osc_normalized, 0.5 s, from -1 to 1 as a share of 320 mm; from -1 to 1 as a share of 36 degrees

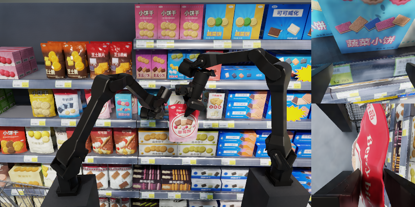R 251 -72 142, -2 33 -94, 100 -2 -2, 21. L 449 22 24, 75 -15 -65, -21 -98 -2, 86. Camera -554 105 538, 92 -5 -39, -6 -100 0

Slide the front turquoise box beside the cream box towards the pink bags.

[0.000, 0.000, 0.000, 0.000, 0.000, 0.000, 0.71, 0.050, -0.010, 0.013, 0.000, 0.000, 0.000, -0.99]
